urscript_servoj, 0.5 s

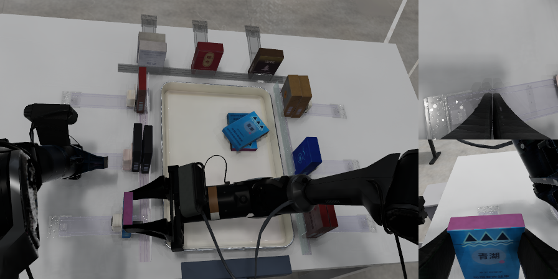R joints 56 125 -56 -44 -53 21, 186 173 76, -1 96 -27, 100 -1 -7, 51. L joints 9 100 -30 -94 24 104, 310 266 17, 45 -31 -84, -16 -95 27, 0. Camera -8 199 719, 45 -23 -87, -9 -97 21
servoj([0.9851, 2.1863, -0.9817, -0.7626, -0.9283, 0.3716]) # right
rq_move(126) # right
servoj([0.1590, 1.7513, -0.5273, -1.6371, 0.4123, 1.8076]) # left
rq_move(255) # left

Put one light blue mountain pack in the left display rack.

servoj([0.9832, 2.2002, -0.9848, -0.7609, -0.9357, 0.3597]) # right
rq_move(44) # right
servoj([0.1541, 1.7612, -0.5131, -1.6189, 0.3943, 1.8014]) # left
